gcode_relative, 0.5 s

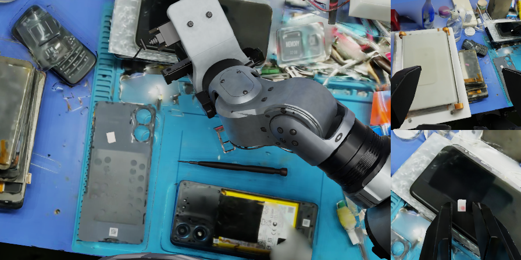R 324 -5 56, 57 34 -75, 47 -88 -4, 19. L 150 288 272, 77 -27 -58, -32 -95 2, 82. Camera 147 -5 860, 9 -1 -100, 2 -100 1

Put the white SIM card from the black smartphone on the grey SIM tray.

T1 G91 G1 X0.8 Y0.8 Z4.8 A0.5 B0.0 C0.0 S3.2
